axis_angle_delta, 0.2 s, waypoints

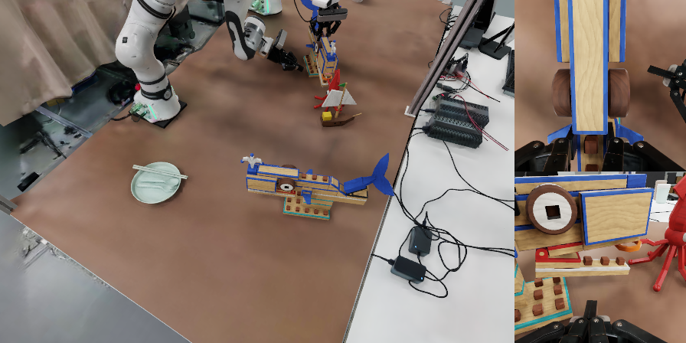R 445 -28 68, 88 23 -41, 25 -97 1, 0. L 494 80 170, 2 0 -100, -83 -56 -1, 32. Camera 838 -1160 901, -28 50 -82, 88 48 -1

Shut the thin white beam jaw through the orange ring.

right position: 2.4 1.2 -2.2; rotation: 0.41 0.86 -0.30 0.5; gripper: 0.0
left position: -0.4 0.2 0.4; rotation: 0.32 0.65 -0.69 0.1; gripper: 0.0
